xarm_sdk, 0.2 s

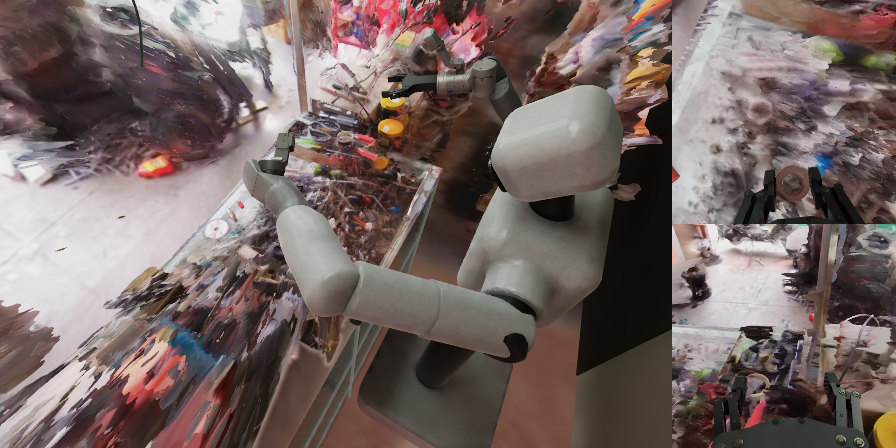R 470 -344 250, 94 22 -27, 23 -97 -1, 72. L 579 24 92, 27 -53 -81, -90 -44 -1, 31. Camera 121 545 865, 30 -51 -80, -86 -51 0
right.set_servo_cartesian([469.9, -344.1, 250.4, -177.3, -74.3, 10.5])
right.set_gripper_position(849)
left.set_servo_cartesian([578.7, 24.3, 91.8, -179.5, -36.2, -64.0])
left.set_gripper_position(362)

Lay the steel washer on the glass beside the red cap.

left.set_servo_cartesian([635.7, 26.8, 91.8, -179.7, -38.3, -48.9])
left.set_gripper_position(0)
